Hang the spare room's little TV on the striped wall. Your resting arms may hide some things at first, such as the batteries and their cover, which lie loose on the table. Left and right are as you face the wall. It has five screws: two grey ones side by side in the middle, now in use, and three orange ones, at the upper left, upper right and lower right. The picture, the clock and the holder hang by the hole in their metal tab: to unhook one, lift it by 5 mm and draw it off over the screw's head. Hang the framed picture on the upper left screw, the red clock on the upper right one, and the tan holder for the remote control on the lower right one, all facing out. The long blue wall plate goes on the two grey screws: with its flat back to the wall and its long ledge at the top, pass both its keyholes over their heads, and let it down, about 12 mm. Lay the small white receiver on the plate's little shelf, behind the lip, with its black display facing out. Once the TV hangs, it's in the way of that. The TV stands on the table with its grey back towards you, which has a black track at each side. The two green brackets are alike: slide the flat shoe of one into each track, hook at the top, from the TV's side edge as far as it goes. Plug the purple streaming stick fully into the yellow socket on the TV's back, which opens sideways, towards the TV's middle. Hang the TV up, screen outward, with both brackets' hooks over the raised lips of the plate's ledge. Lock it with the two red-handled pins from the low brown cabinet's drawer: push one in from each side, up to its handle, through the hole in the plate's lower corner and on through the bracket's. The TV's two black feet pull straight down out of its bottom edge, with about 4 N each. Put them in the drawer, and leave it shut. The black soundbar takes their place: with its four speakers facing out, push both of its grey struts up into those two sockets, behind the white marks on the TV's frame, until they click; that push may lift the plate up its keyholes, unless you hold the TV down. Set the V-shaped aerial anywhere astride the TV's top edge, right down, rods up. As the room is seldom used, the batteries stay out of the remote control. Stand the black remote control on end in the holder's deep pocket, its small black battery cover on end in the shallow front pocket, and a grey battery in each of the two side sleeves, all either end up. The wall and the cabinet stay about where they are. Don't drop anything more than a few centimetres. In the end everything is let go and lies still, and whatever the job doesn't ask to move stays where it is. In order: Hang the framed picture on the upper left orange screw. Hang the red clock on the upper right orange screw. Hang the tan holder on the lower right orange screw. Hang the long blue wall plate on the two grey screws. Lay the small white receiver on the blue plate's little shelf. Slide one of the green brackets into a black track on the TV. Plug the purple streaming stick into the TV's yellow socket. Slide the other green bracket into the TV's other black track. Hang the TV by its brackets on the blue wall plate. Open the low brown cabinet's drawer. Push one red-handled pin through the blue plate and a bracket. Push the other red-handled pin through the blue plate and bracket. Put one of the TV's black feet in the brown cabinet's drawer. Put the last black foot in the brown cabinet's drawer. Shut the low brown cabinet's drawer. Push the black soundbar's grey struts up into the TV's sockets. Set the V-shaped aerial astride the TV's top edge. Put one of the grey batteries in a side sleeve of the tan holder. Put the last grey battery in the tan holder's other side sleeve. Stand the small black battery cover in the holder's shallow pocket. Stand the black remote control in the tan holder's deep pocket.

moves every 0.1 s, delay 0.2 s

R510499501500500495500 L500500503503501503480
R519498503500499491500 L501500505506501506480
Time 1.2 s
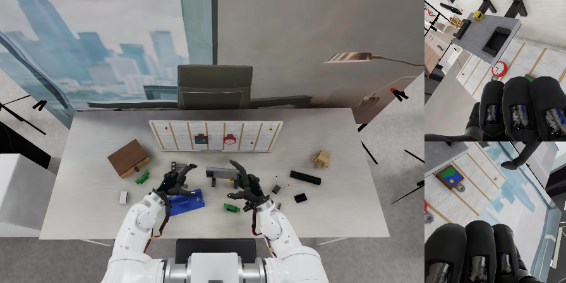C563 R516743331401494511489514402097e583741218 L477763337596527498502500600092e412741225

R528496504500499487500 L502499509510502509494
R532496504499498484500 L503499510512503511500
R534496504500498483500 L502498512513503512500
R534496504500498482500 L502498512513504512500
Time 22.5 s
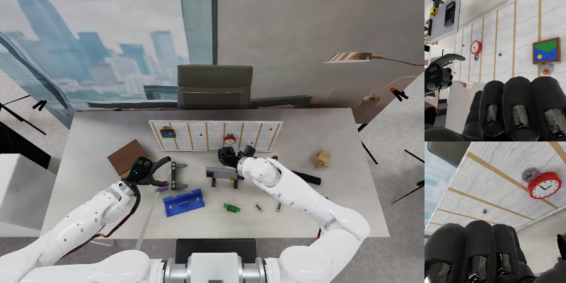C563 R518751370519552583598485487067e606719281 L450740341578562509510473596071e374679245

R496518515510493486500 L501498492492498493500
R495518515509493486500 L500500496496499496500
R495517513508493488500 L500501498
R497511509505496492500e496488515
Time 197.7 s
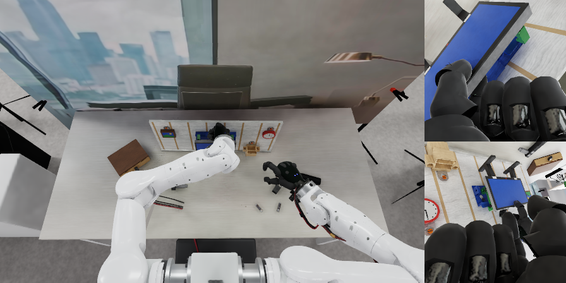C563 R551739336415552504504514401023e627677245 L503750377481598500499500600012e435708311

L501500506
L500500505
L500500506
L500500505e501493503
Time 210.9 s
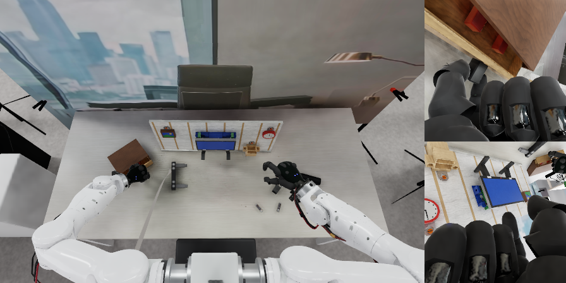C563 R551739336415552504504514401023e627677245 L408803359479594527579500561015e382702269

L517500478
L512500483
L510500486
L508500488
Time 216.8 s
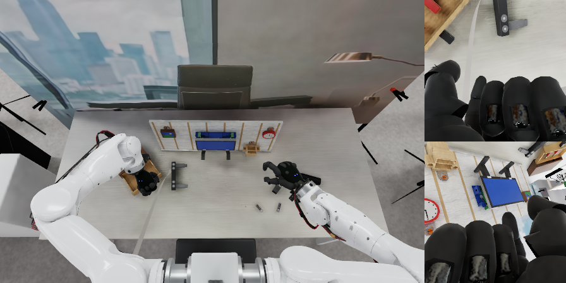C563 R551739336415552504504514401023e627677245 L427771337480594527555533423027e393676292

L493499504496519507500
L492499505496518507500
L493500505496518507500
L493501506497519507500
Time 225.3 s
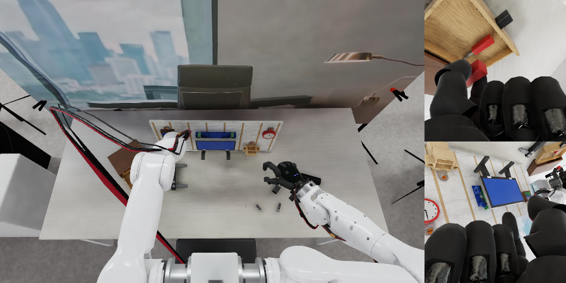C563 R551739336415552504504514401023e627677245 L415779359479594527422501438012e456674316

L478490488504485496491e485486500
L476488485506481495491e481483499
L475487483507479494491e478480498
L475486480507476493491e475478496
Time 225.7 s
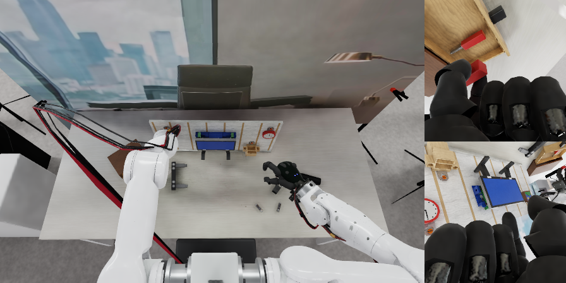C563 R551739336415552504504514401023e627677245 L409776354480594528437510423012e451668315

L477486478508473492491e473476494
L479486477510470491491e470474491
L482486477511467490491e468473488
L486486477511465489491e466473485
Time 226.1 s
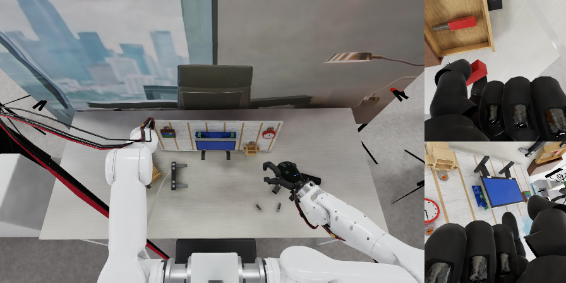C563 R551739336415552504504514401023e627677245 L403772346481593531467524409012e442660314

L491486478511464488491e465473481
L496486480512462486491e464473478
L501486484512460485491e463474474
L505486487511459484491e462477471
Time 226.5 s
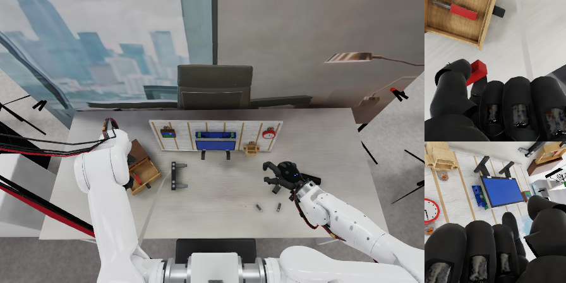C563 R551739336415552504504514401023e627677245 L400767337480591537528541413012e427649306

L509486490511459482491e462480468
L511485493510458481491e462483465
L514484496508457480491e463487463
L517484500507458478491e464492461
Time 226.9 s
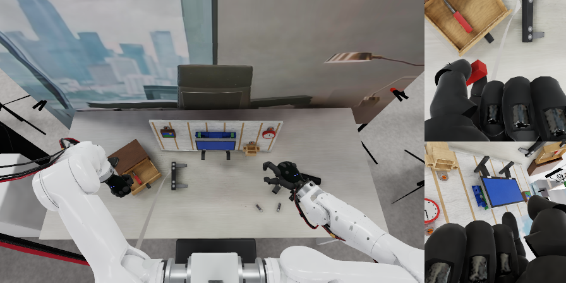C563 R551739336415552504504514401023e627677245 L405761333480590539581538455012e412641294

L518483501505460476491e465497461
L519483502503461474491e467501461
L521483504501463473491e469506461
L523483504499465472491e471510462
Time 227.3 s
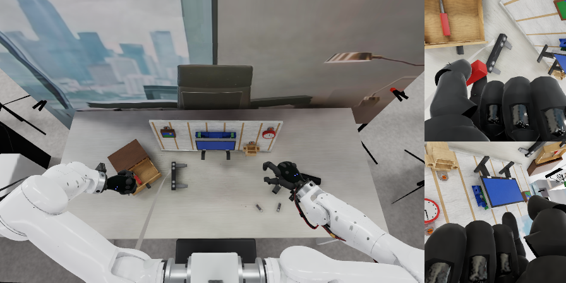C563 R551739336415552504504514401023e627677245 L413754335488592537599507513012e399639279

L525482504498467471491e473513464
L526482503496471470491e476516467
L528483503495474469491e478520470
L529483503494477469491e480522473
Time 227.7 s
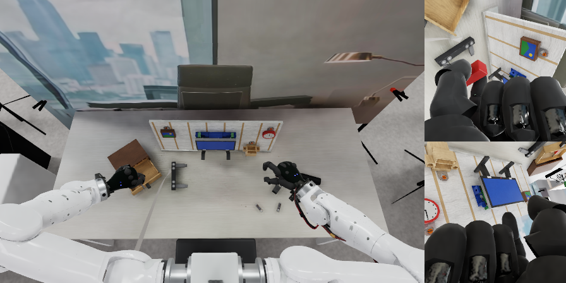C563 R551739336415552504504514401023e627677245 L422747338510594533576471558012e388644265

L531483501493481469491e483523476
L532482501493484470491e485524479
L532482501493487472491e487524482
L531482500493490474491e489523485
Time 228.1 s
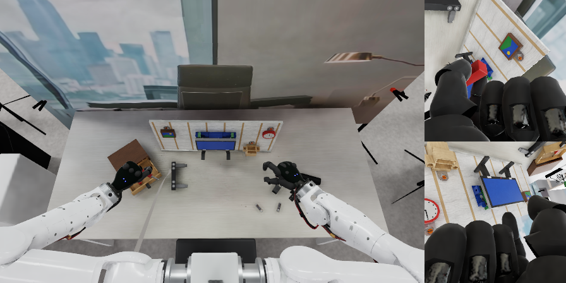C563 R551739336415552504504514401023e627677245 L434740340540586532537453580012e381652255

L530483499493492476491e491522488
L528484498493494478491e493520491
L526485497494496480491e494518493
L522486498495497483491e496516495
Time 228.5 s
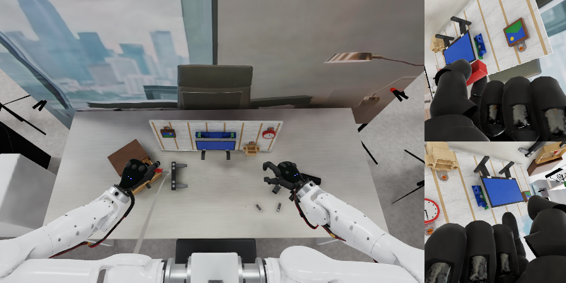C563 R551739336415552504504514401023e627677245 L445733340563571531509454588012e377660250

L518489498496498487491e497513496
L513492498497499491491e498509498
L508496498498500494491e499505499
L504499498e499503499
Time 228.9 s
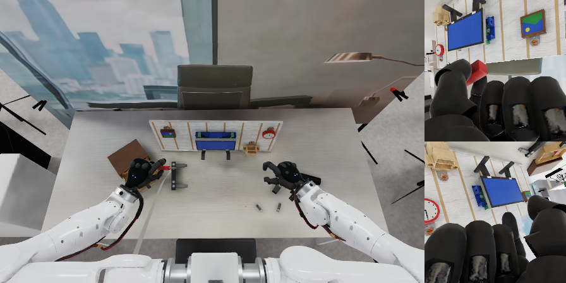C563 R551739336415552504504514401023e627677245 L452728339575560530497458591012e376665248

L502500499
hold
hold
hold
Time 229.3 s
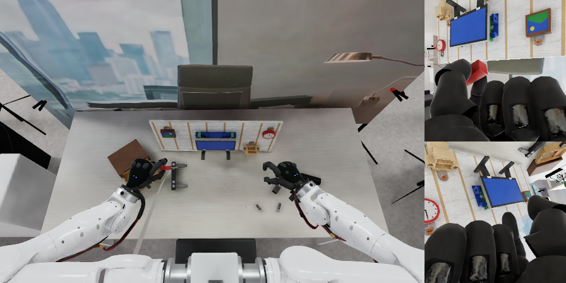C563 R551739336415552504504514401023e627677245 L453728339576558529497459591012e375667248

L497503509503498501491
L494506519507497503491
L490508529510495504491
L489510533512494504491
L491508527509495502491
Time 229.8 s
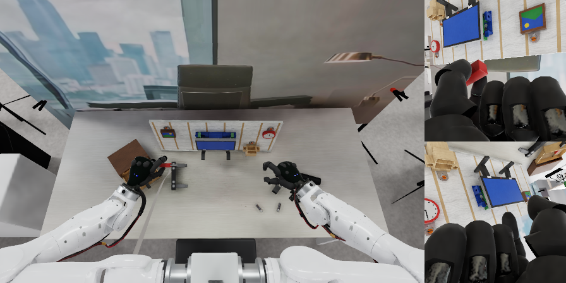C563 R551739336415552504504514401023e627677245 L451730346572559537496451587012e375676248

L492509527509495502491
L492511531512494505491
L493510528510494503491
L495513527510494503491
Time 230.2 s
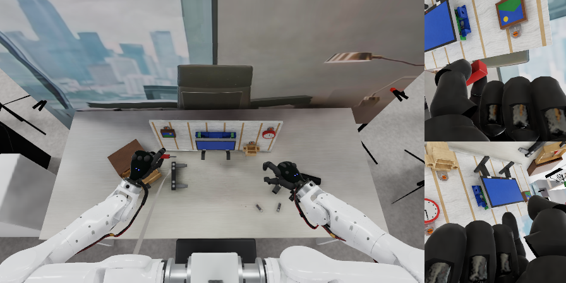C563 R551739336415552504504514401023e627677245 L448734357565557550495437577012e376695249

L497517530512494505491
L498515523509495503491
L501517521510495503491
L504523524512494505491
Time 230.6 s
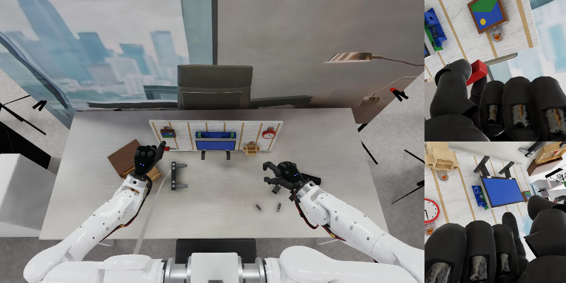C563 R551739336415552504504514401023e627677245 L447739366558553562494427568012e381710251

L504521519508495503491
L508521515508496503491
L512526515511495505491
L514530513509495504491
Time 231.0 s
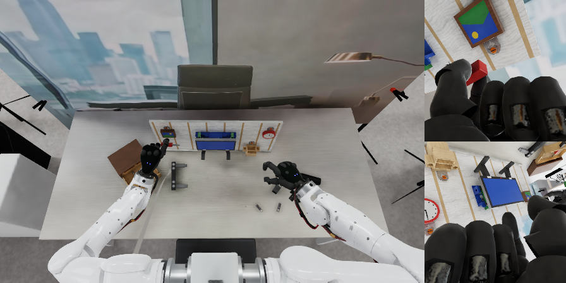C563 R551739336415552504504514401023e627677245 L449747375550545574496416554012e391725257

L515530512508495504491
L517530511509495505491
L518530510509496505491
L510519507505498503491
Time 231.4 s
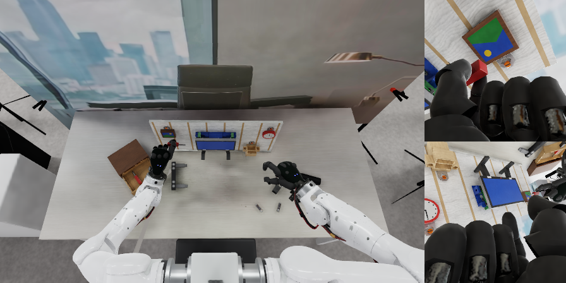C563 R551739336415552504504514401023e627677245 L455759379541537583499409541012e403735263

L507514509503498502491
L508512511504497502491
L510513511504498502491
L508510509503499501491
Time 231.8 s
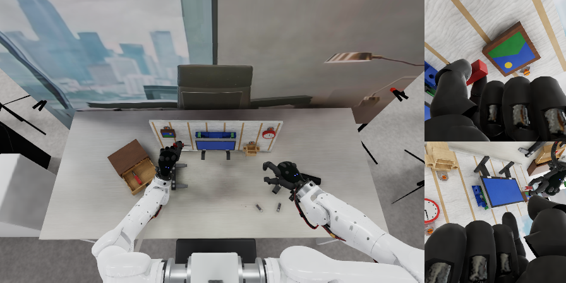C563 R551739336415552504504514401023e627677245 L458765382538533587502406535012e413740268

L504506510
L502502510
L501499509
L501499508
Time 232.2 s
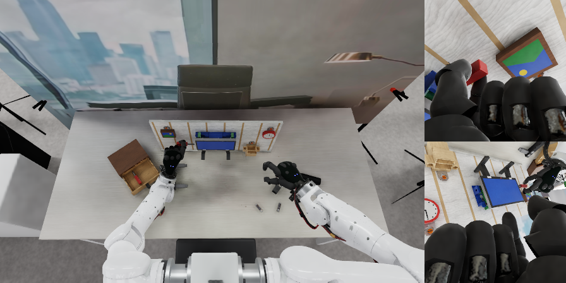C563 R551739336415552504504514401023e627677245 L462769386536531588503405532012e421742274

L501500508501499500491
L501500508
L501500506
L500499503
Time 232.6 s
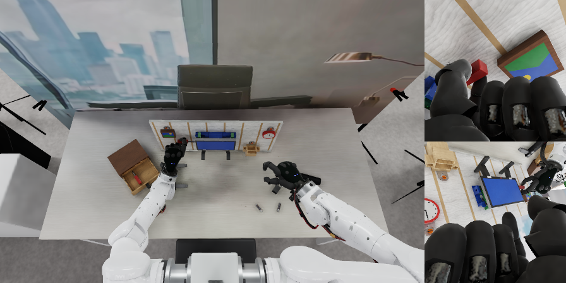C563 R551739336415552504504514401024e627677245 L462769389535530589503405531012e424741276

hold
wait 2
L499499502500500498491
L498498503500500495491
L500499502500500496491
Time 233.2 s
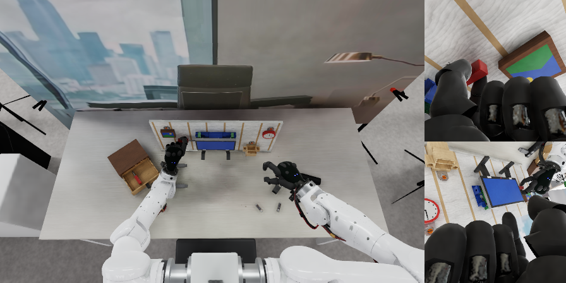C563 R551739336415552504504514401024e627677245 L462769390536530589502405531012e425741278

L502500501
L504500500
L506500500
L506500499
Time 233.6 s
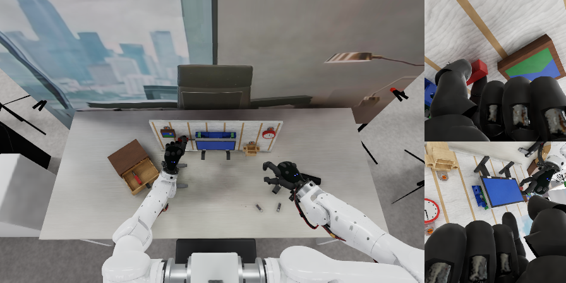C563 R551739336415552504504514401024e627677245 L462768391537528589498405531012e427741278

L500500500
L500500500
hold
hold
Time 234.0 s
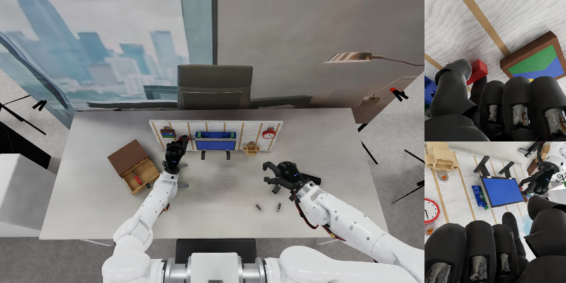C563 R551739336415552504504514401024e627677245 L463768391537528589498405531012e427741278

hold
L497500500
L494500500
L493500500
L495501500
L497501500
hold
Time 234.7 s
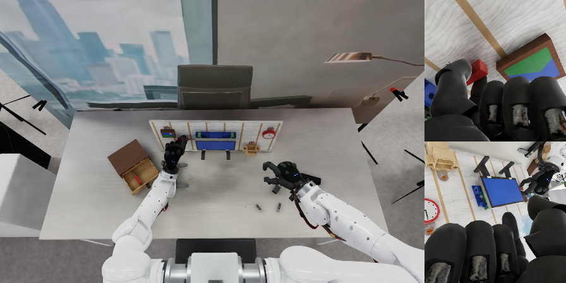C563 R551739336415552504504514401024e627677245 L462768391537528588499405531012e426741278

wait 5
L501500500499500499491
L502500500497499498491
L503501499
L504501498
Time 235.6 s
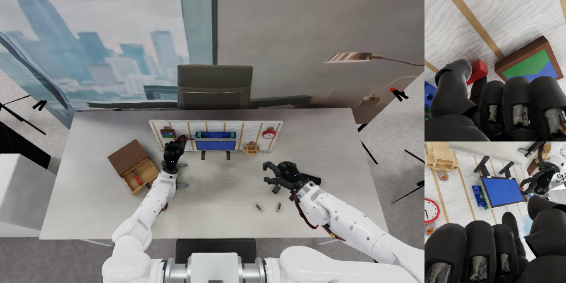C563 R551739336415552504504514401024e627677245 L462768391536530588497406533012e426741278

L506501499
L508501499
L508501499
L508501499
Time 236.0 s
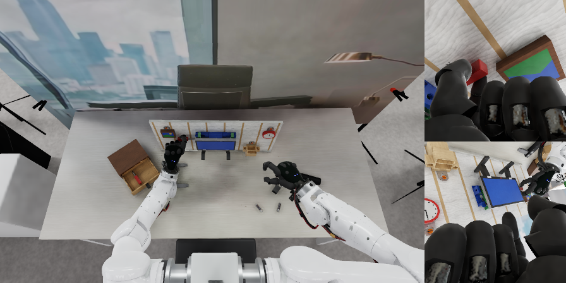C563 R551739336415552504504514401024e627677245 L463768391536530588496406533012e426741277

L510501499
L511501498
L500500500500500500491
hold
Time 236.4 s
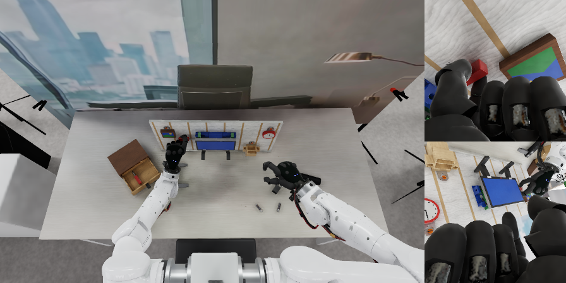C563 R551739336415552504504514401024e627677245 L463768391535530589496406533012e426742277

hold
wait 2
L498500500
L495500500
L495500500
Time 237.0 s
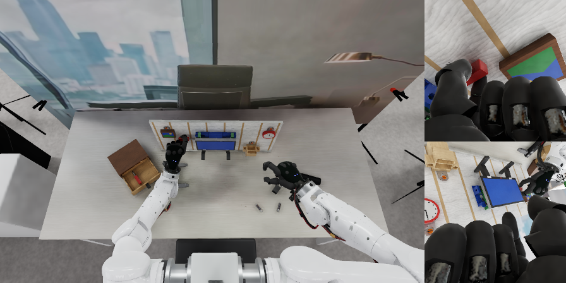C563 R551739336415552504504514401024e627677245 L463768391535530589496406534012e426742277

L497500500
hold
hold
hold
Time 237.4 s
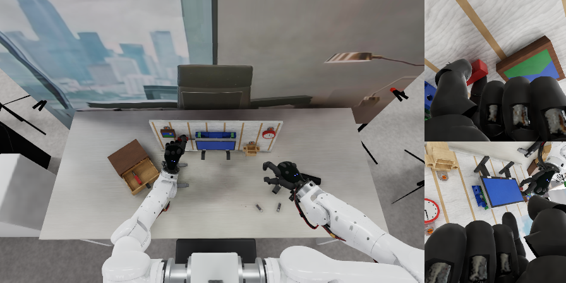C563 R551739336415552504504514401024e627677245 L462768391535530589496406533012e426741277

L500501498501499500491
L500503496502499500491
L502503497
L503502499
L505501499
L508501499
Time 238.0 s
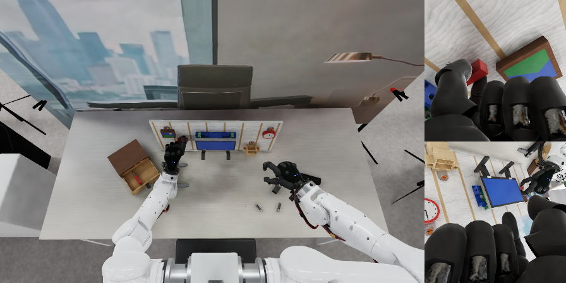C563 R551739336415552504504514401024e627677245 L462769390535528589496405532012e427742277

L508501499
L509501499
L510501499
L509501499
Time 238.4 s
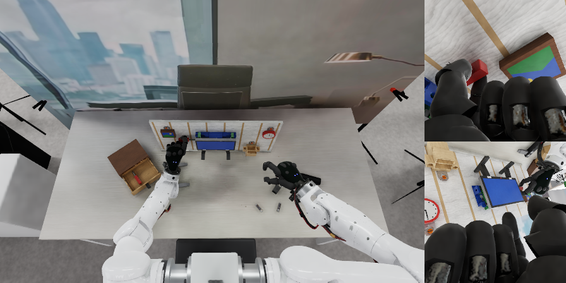C563 R551739336415552504504514401024e627677245 L463768390534528590496405532012e427742277

L509501499
L510500499
L500500500
L500500500
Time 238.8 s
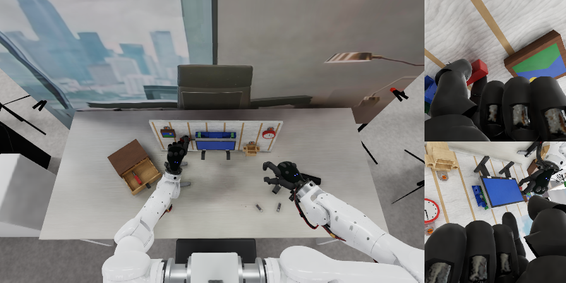C563 R551739336415552504504514401024e627677245 L465769391534529590496405532012e428742278

hold
hold
hold
hold
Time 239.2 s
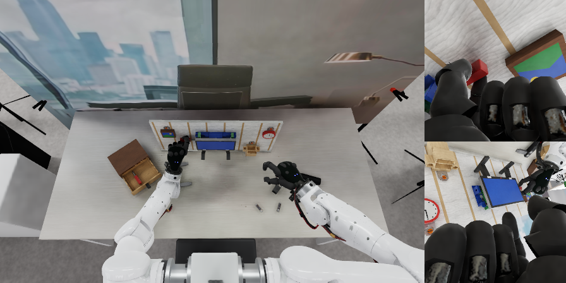C563 R551739336415552504504514401024e627677245 L465769390535529589496405532012e428742278

L504500500
L506500500
L508500499
L508500499
L509500499500500499492
L510500499
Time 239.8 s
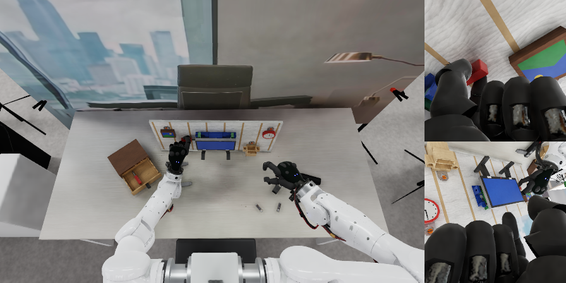C563 R551739336415552504504514401024e627677245 L467769391534529590496405532012e429742278

L509501499
L508500499
L500500500
hold
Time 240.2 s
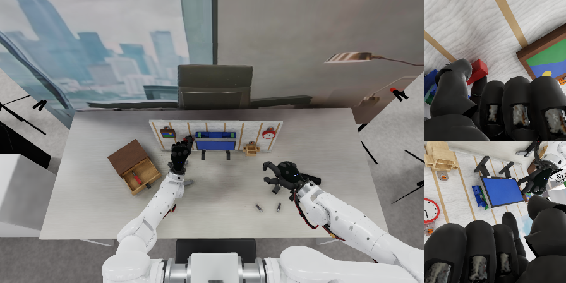C563 R551739336415552504504514401024e627677245 L469769390534528590495405532012e430742278

hold
hold
hold
hold
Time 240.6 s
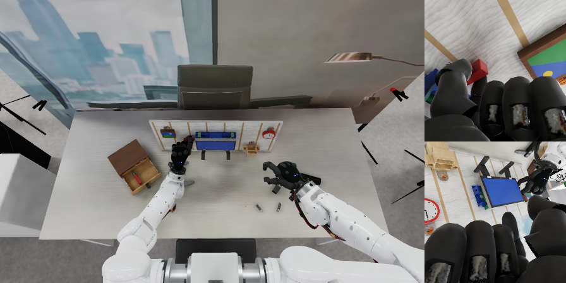C563 R551739336415552504504514401024e627677245 L469769390534528590495405532012e430742278

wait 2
L497500500
L493500500
L490500501
L489500501
L490500501
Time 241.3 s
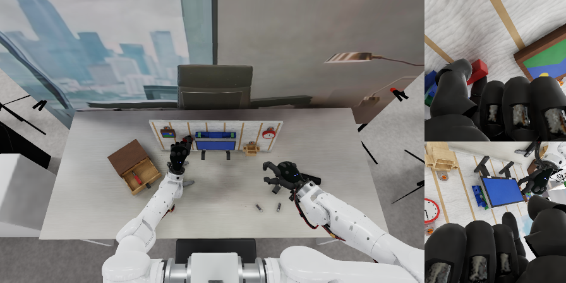C563 R551739336415552504504514401024e627677245 L468769390535528589495405532012e430742278

L491500500
L493500500
L493500500
L493500500
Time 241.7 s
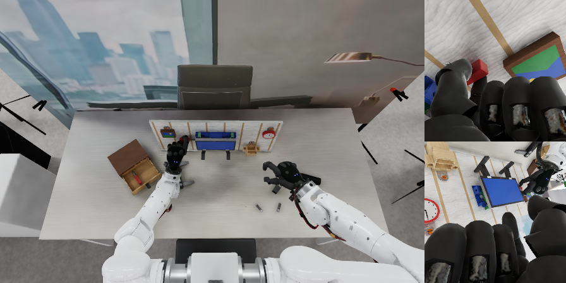C563 R551739336415552504504514401024e627677245 L464769391535528589495405532012e428742278

L493501500
L496501500
hold
hold
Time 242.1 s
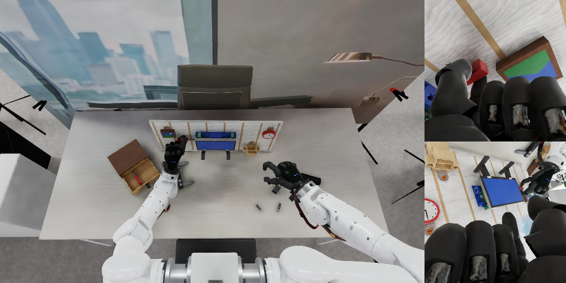C563 R551739336415552504504514401024e627677245 L462769391535528589495405532012e427742278

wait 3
L501500499
L503500498502500500492
L503500499
L504500501
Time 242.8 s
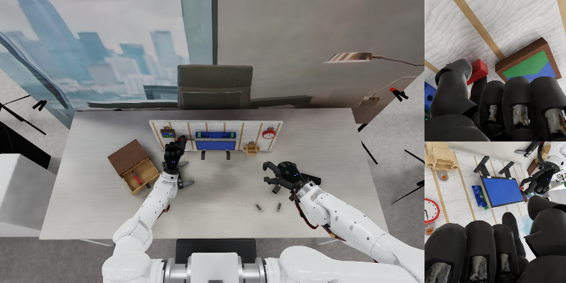C563 R551739336415552504504514401024e627677245 L462769390535527590496405531012e427742278

L505498501
L508499500
L508499500
L509500500
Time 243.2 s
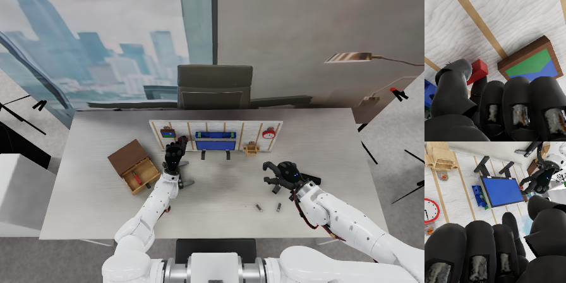C563 R551739336415552504504514401024e627677245 L463769390534527590495405530012e429742278

L509499500
L508499500
L508499500
L510500500
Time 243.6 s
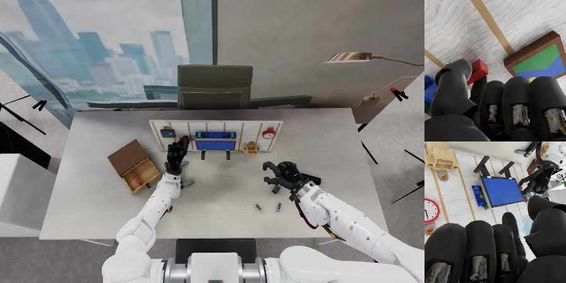C563 R551739336415552504504514401024e627677245 L465769390534527590495405530012e430742279

L509500500
L508499500
L509499500
L509499499
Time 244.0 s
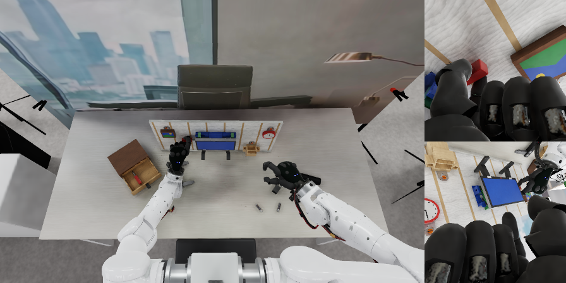C563 R551739336415552504504514401024e627677245 L467769390534527590495405530012e431742279

L509499499
L509500500
L509500500
L500500500
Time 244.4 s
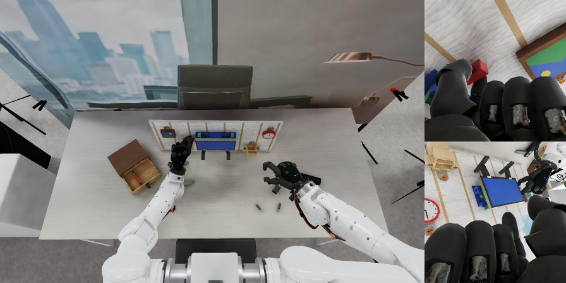C563 R551739336415552504504514401024e627677245 L469769390534527590495405530012e432742279

L500500500
hold
L502499500
L502499500
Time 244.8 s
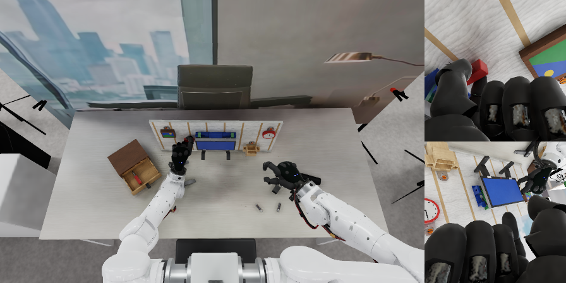C563 R551739336415552504504514401024e627677245 L470769390534527590495405530012e432742279

L504499500
L507499500500500499492
L509499499
L509499499
L509499499500501499492
